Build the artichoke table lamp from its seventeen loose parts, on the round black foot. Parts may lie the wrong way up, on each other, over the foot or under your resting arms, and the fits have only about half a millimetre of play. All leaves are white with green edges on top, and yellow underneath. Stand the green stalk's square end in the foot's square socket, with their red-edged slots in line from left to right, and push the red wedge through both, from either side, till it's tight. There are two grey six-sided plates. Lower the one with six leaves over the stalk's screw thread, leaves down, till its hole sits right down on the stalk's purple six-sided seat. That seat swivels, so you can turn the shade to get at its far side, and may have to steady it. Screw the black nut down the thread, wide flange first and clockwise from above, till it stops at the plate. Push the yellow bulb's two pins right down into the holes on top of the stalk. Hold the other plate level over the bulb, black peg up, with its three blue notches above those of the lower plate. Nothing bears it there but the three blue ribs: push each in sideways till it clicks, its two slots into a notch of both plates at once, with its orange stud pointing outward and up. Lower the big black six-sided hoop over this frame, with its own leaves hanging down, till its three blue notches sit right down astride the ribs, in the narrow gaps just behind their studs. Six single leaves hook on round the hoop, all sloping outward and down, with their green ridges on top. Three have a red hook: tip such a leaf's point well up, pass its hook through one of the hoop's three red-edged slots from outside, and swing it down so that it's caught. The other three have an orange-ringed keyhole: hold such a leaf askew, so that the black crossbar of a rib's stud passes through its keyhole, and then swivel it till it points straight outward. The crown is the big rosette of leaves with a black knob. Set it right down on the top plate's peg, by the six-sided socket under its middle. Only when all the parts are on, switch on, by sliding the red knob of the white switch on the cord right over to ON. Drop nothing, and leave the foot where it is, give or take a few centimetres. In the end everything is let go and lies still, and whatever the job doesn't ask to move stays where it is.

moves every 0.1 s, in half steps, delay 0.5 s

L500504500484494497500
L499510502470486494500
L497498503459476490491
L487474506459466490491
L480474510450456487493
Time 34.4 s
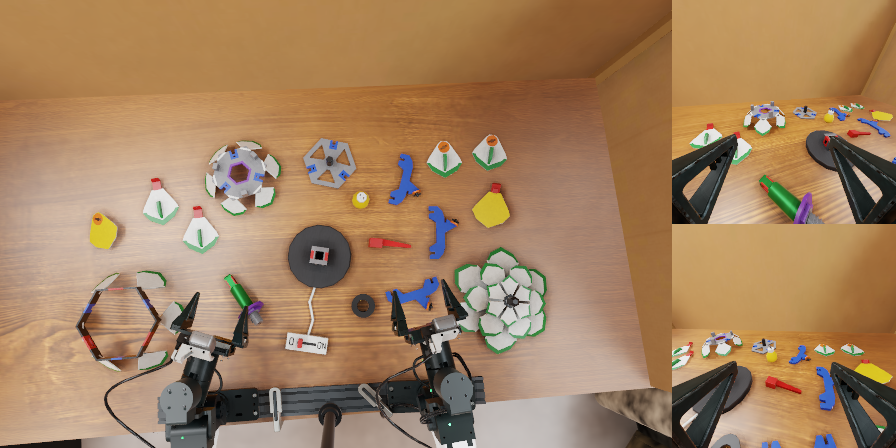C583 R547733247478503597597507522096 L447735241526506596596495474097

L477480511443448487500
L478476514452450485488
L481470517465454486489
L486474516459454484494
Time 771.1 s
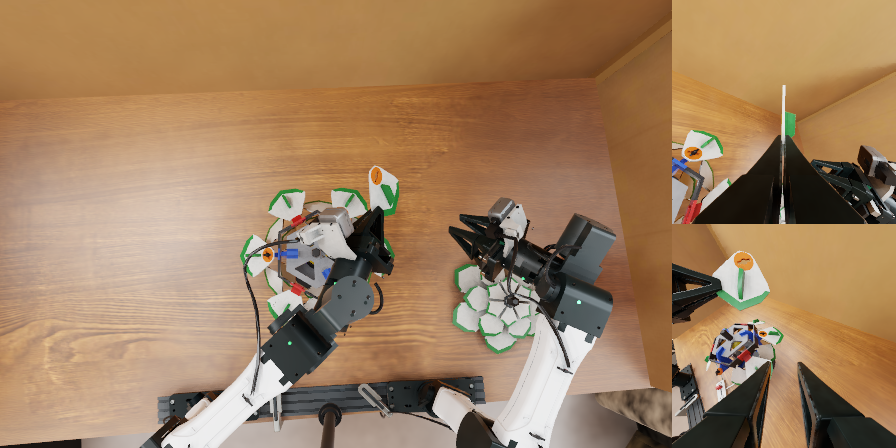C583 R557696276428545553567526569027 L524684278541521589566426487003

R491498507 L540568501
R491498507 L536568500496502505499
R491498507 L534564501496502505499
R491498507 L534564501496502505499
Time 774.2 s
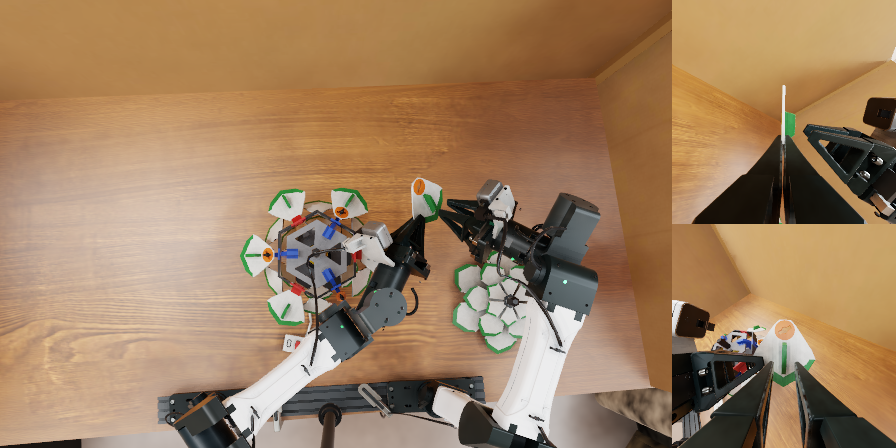C583 R552697283424542551563526573021 L541702278546510588557420480003

R497530501490506499500
R503530499490504499500
R501514498494504498500
R501498498499502497500
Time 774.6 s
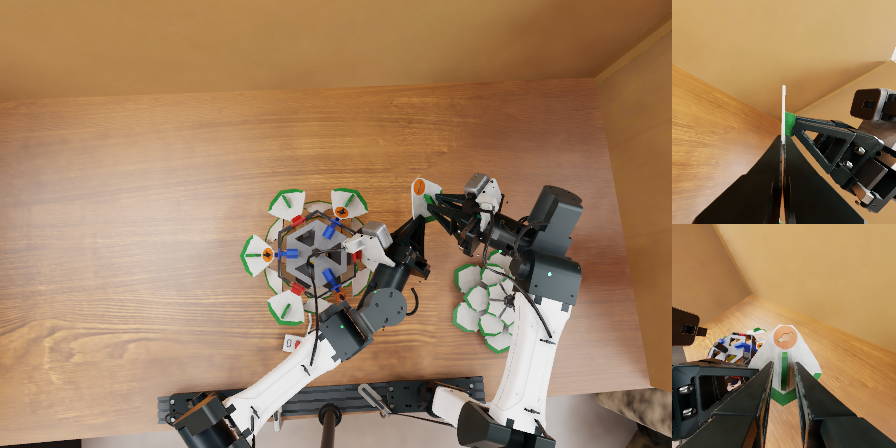C583 R547699286423541549562527574021 L541702278546510588557420480003

R501500498
hold
hold
hold
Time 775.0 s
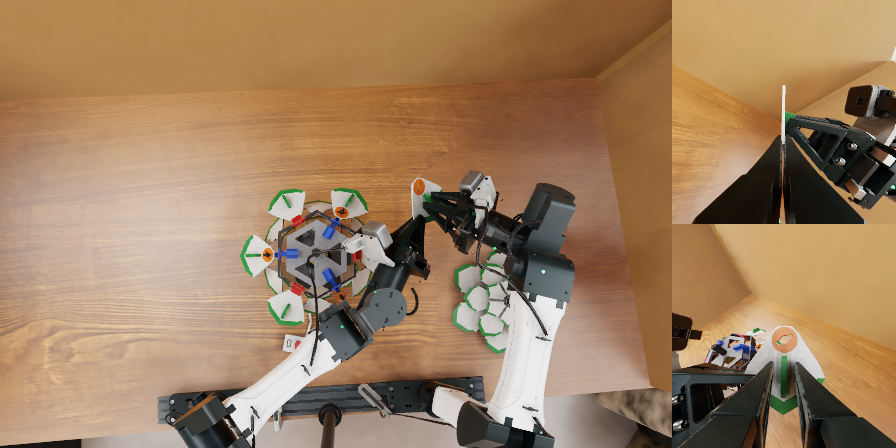C583 R546700287423541549562529573021 L541702278545510588557420480003

R503502499499504497479
R503502499499502497479
R501500498499502497495
hold
hold
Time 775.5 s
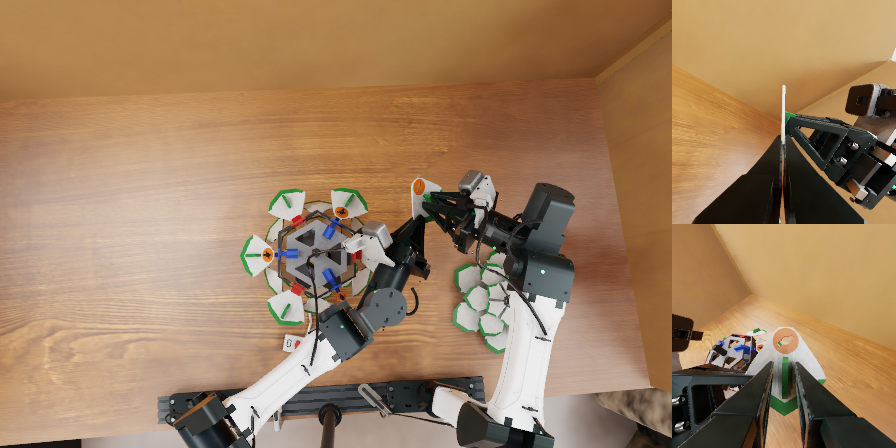C583 R546700287423541549562529573021 L541702278545510588557420480003

hold
hold
hold
hold
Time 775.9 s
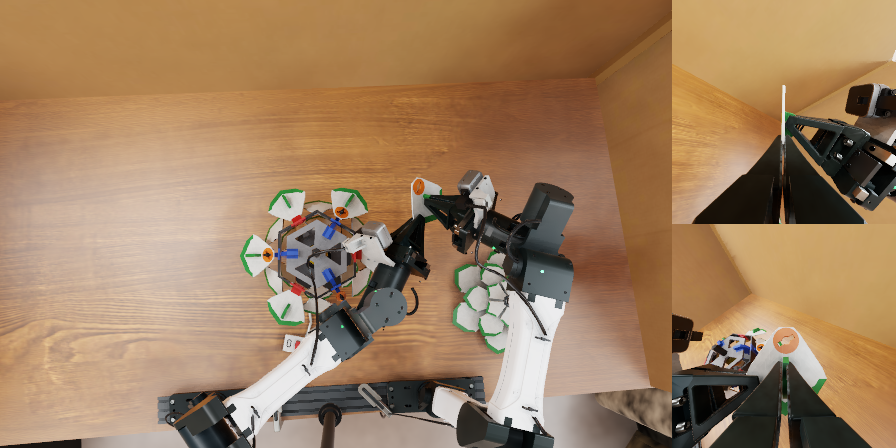C583 R546700287424542549563529572005 L541702278545511589557420481003

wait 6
L501498498500502500518
L501498498500500500518
L500498500500500500512
R499494497
R497494497
R497494497
R497494497 L493496489
R497494497 L488496481
